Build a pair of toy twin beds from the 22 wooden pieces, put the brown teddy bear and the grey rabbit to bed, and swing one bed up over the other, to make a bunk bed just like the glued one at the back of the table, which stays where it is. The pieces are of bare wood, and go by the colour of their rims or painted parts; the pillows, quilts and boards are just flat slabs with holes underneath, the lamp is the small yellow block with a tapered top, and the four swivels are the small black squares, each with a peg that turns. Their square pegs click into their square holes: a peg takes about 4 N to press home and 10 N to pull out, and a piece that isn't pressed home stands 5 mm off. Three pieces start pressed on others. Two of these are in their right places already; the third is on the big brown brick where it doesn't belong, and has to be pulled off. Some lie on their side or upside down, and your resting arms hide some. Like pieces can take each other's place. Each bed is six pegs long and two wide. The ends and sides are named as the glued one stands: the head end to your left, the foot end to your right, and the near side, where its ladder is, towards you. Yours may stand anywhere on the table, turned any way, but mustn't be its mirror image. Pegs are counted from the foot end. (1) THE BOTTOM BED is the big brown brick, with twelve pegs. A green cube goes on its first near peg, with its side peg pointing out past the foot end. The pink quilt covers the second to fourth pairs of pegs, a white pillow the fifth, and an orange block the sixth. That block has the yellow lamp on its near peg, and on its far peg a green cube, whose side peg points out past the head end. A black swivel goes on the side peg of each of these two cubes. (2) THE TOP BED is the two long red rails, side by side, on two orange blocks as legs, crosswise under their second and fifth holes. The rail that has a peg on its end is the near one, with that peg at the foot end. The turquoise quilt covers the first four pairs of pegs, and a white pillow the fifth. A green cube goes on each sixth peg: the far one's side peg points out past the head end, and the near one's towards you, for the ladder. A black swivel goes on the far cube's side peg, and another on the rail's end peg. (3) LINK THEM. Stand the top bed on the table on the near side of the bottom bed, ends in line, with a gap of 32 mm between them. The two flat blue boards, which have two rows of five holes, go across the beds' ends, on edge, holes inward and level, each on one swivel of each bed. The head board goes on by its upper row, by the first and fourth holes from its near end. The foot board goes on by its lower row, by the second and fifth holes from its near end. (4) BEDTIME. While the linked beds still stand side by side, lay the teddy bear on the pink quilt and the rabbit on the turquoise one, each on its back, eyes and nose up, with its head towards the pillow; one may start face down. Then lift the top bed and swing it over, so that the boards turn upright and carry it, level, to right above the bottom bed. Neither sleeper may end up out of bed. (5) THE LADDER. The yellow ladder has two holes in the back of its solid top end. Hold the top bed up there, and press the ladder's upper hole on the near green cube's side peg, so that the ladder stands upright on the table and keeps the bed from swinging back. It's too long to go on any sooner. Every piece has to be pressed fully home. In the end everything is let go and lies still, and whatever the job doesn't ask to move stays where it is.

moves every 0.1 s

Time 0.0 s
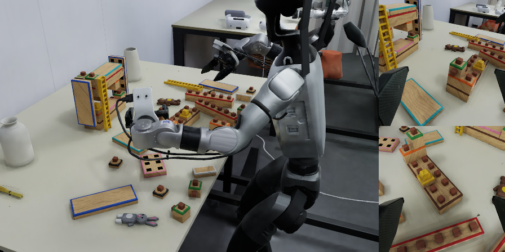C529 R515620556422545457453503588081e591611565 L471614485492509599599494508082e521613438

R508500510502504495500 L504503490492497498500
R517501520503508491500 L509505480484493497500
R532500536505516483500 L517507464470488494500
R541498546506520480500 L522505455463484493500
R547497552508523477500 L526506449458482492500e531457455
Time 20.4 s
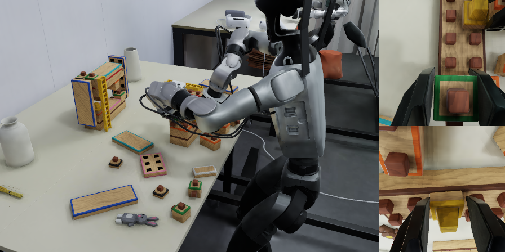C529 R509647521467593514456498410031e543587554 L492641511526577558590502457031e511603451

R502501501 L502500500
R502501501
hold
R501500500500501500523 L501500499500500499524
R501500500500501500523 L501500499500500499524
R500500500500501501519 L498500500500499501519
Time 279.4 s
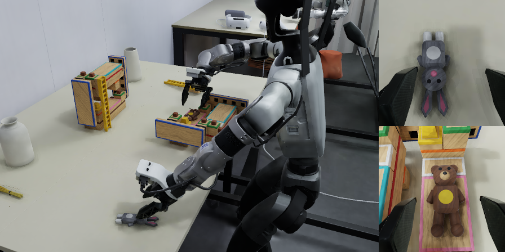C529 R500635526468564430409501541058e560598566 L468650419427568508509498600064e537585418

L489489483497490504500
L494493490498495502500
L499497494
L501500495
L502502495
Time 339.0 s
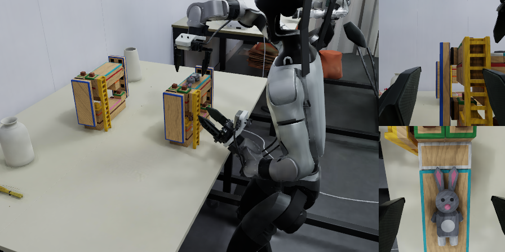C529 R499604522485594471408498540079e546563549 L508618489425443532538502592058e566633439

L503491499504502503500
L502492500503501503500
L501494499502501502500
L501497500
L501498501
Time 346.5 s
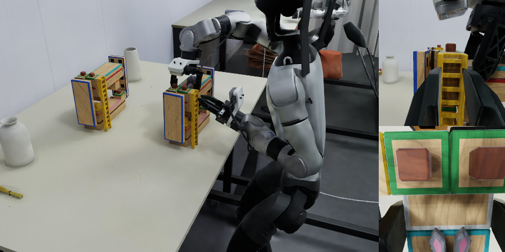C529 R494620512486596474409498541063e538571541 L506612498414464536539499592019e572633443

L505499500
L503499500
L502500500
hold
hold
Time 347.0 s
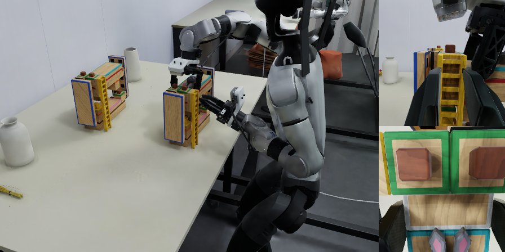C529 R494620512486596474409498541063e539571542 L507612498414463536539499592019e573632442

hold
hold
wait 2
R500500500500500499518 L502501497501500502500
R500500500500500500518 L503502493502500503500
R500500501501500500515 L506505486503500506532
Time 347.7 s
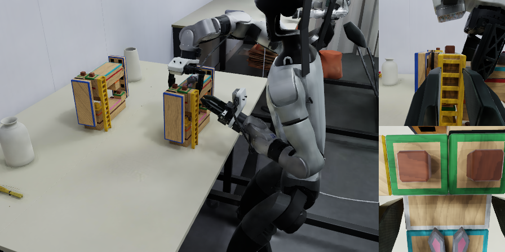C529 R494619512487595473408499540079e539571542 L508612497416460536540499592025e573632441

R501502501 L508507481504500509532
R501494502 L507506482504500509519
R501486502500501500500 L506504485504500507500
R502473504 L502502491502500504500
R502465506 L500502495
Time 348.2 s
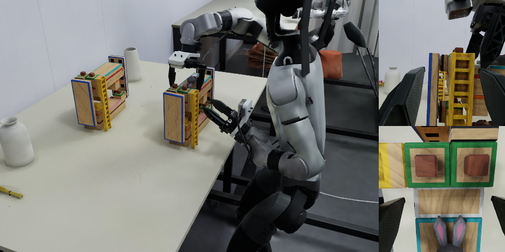C529 R495612512486595472408499540079e540568541 L511613491420450534541498591050e571631437

R502467507 L499502498
R500475507 L498502498
R500488506 L498501499
R499496505 L498501499
R500501503 L498501499
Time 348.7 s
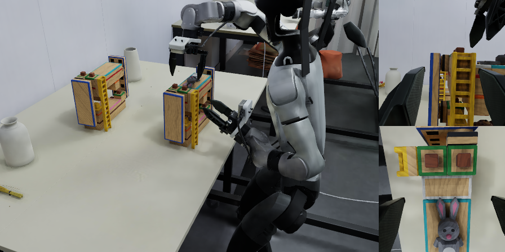C529 R495604513486595472409499541079e542563539 L511613491421450534541498591050e571630437

R499501503
R499501503
R499501503
R499501503
R499501502
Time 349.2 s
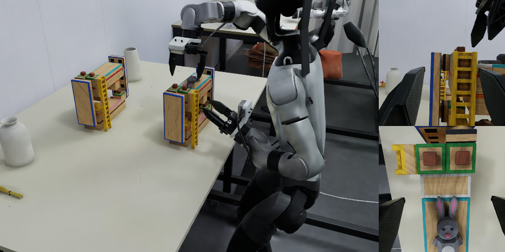C529 R495604513486595473409499541079e542563539 L511614491420450534540499592050e571630437

hold
hold
hold
hold
hold
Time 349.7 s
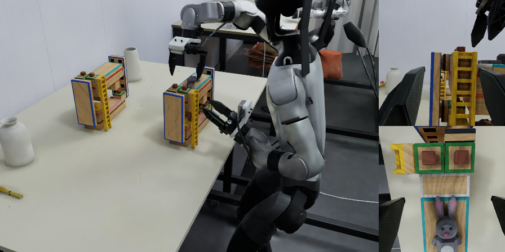C529 R495604514486595473409498541079e542563539 L511614491420450534540499592050e571630437

hold
hold
hold
hold
hold
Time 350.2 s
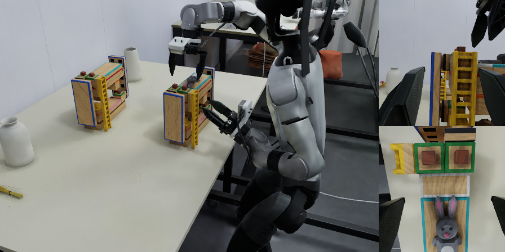C529 R495604514486595473409498541079e542563539 L511614491420450534540499592050e571630437

hold
hold
hold
hold
hold
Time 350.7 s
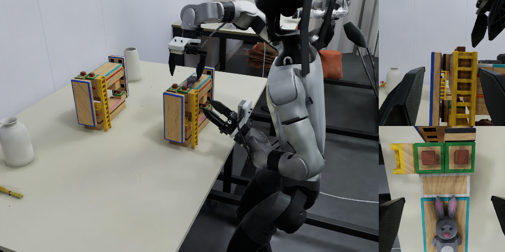C529 R495604514486595473409498541079e542563539 L511614491420450534540499592050e571630437

done
